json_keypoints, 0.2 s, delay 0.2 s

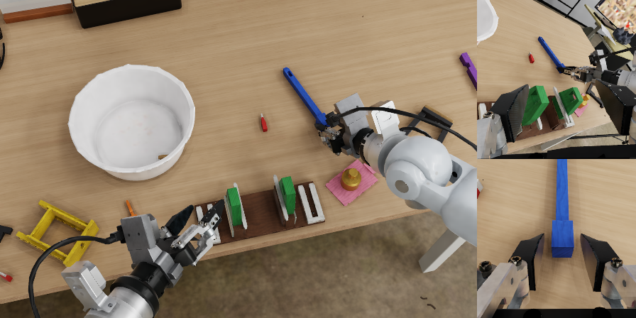R 702 -225 18, 72 19 -67, 25 -97 0, 35. L 515 48 192, 69 -64 -34, -32 -69 65, 66. Camera 181 80 1010, 44 -11 -89, -24 -97 0
{"right": {"points": [614.9, -247.7, 98.0, 694.6, -198.4, 18.1, 708.5, -251.6, 18.0]}, "left": {"points": [431.7, 125.1, 232.5, 500.9, 18.9, 220.0, 528.1, 77.6, 164.1]}}

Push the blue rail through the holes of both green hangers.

{"right": {"points": [615.6, -247.4, 96.4, 699.4, -215.2, 16.2, 704.5, -234.6, 16.3]}, "left": {"points": [431.6, 125.0, 232.5, 500.7, 18.6, 220.1, 528.1, 77.7, 164.0]}}
